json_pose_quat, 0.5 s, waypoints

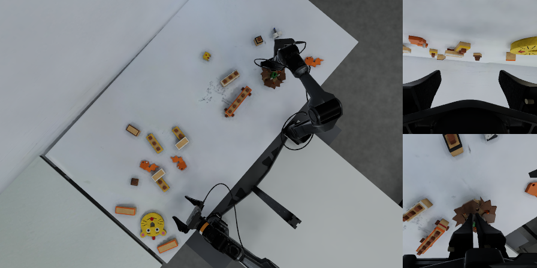R 276 -421 93, -1 0 -100, -71 -71 0, 6. L 170 319 91, 88 12 -46, -18 98 -7, 100. Camera 284 52 1340, 3 -3 -100, -75 -66 0
{"right": {"position": [0.276, -0.421, 0.093], "rotation": [0.001, 0.923, -0.384, -0.003], "gripper": 0.006}, "left": {"position": [0.170, 0.319, 0.091], "rotation": [0.522, -0.095, 0.848, 0.015], "gripper": 0.100}}

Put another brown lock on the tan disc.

{"right": {"position": [0.277, -0.421, 0.088], "rotation": [0.005, 0.923, -0.384, -0.001], "gripper": 0.000}, "left": {"rotation": [0.522, -0.095, 0.848, 0.014]}}
